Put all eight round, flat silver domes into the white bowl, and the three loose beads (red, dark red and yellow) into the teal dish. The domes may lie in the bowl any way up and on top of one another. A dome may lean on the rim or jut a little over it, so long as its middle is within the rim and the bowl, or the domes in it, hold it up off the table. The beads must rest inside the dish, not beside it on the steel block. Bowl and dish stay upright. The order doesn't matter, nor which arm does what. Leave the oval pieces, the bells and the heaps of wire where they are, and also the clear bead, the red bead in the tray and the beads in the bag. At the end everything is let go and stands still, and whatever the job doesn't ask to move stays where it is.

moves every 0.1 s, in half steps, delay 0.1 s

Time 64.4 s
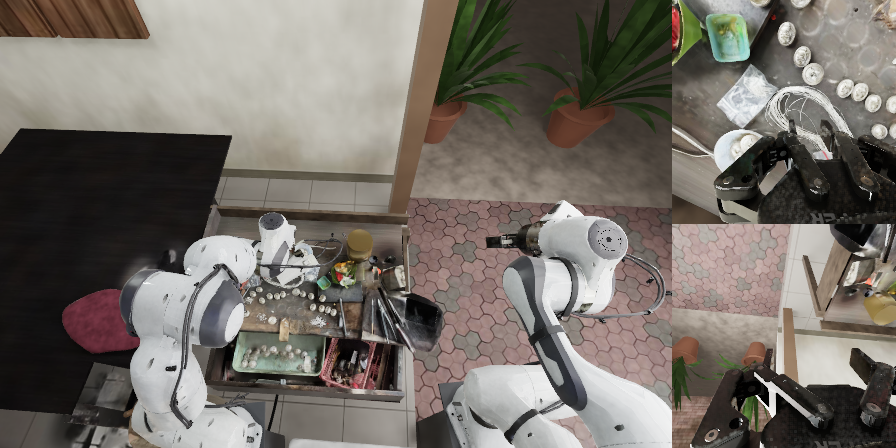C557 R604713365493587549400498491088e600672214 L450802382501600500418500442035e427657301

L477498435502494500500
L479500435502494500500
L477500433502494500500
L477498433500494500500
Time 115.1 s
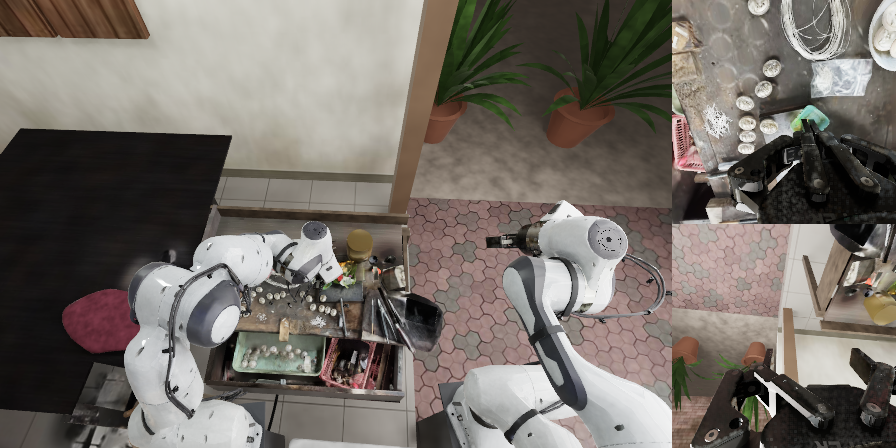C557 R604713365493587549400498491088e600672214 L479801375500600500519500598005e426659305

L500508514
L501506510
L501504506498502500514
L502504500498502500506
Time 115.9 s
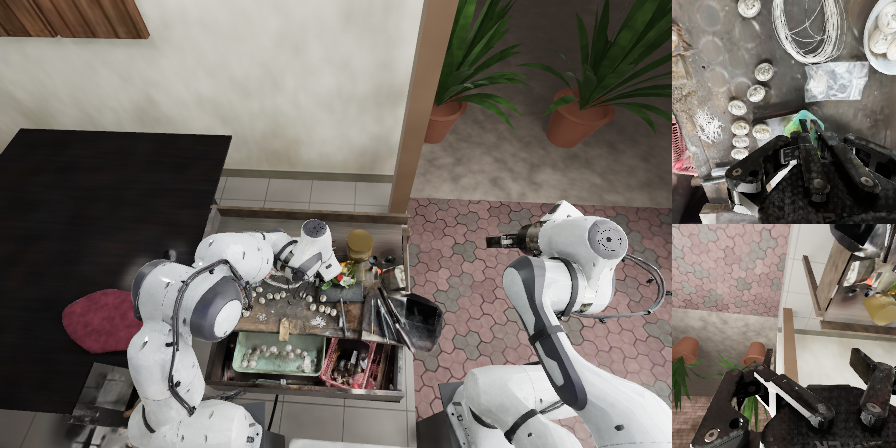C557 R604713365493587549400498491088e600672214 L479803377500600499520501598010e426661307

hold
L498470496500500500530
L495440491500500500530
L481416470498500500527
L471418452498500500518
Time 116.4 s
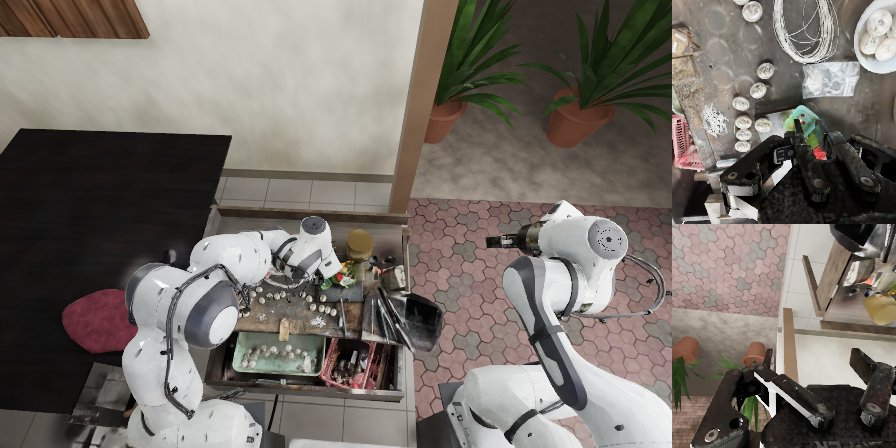C557 R604713365493587549400498491088e600672214 L479795376500600500519500598026e425658302

L473444457498500500510
L479462468
L494484485
L497496494
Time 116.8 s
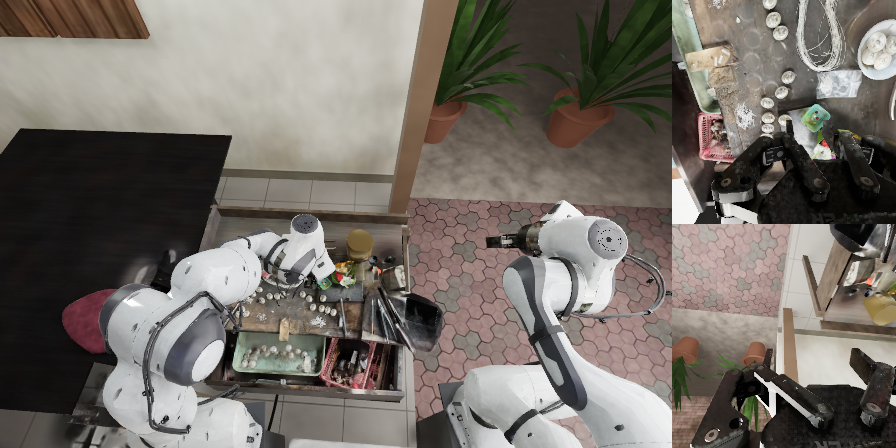C557 R604713365493587549400498491088e600672214 L474785369499600499519501598040e424650289

hold
hold
hold
hold
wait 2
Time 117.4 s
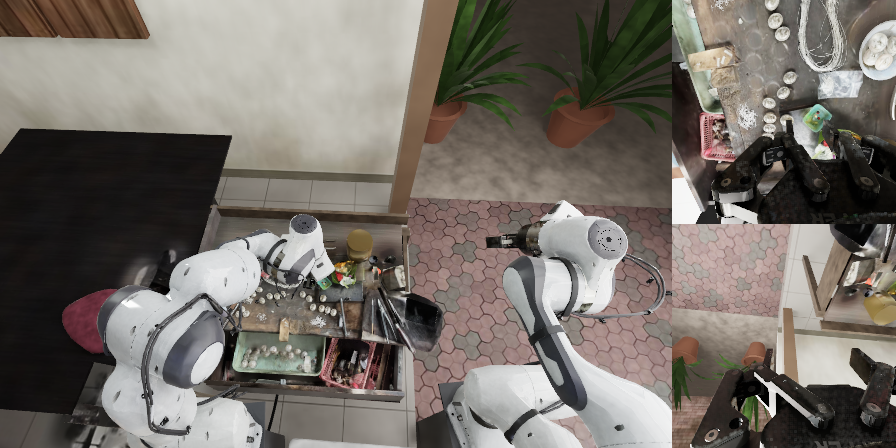C557 R604713365493587549400498491088e600672214 L474784369500600499519501598040e424650288

hold
hold
hold
hold
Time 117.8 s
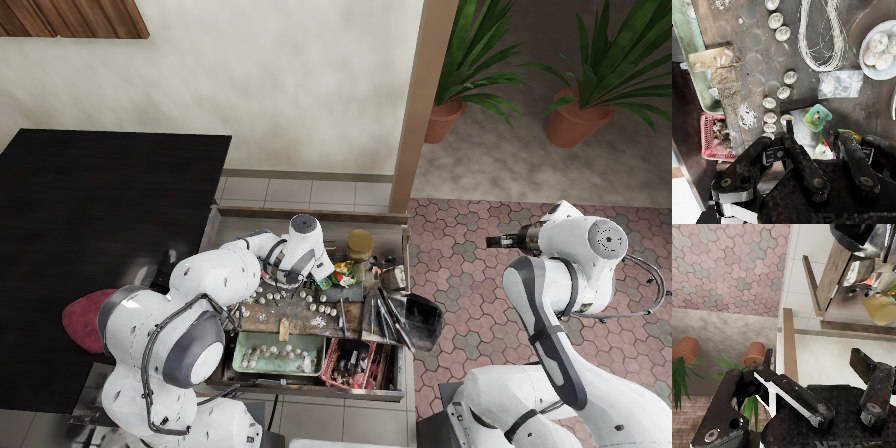C557 R604713365493587549400498491088e600672214 L474784369500600499519501598040e424650288

hold
hold
hold
hold
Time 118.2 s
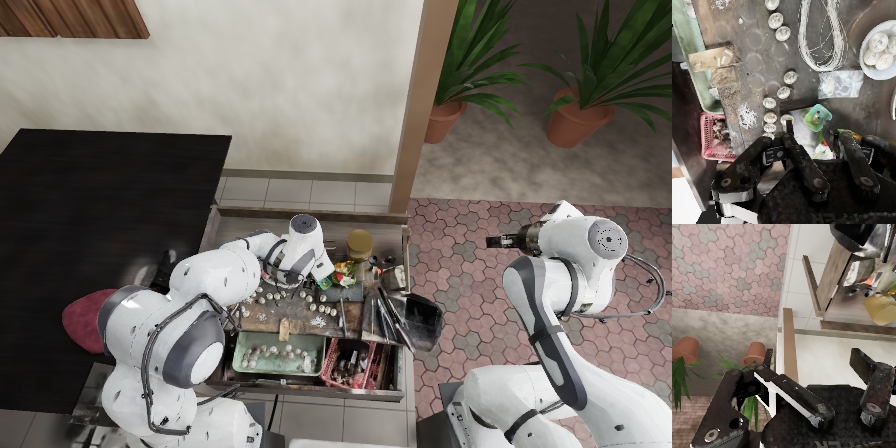C557 R604713365493587549400498491088e600672214 L474784369500600499519501598040e424650288

done
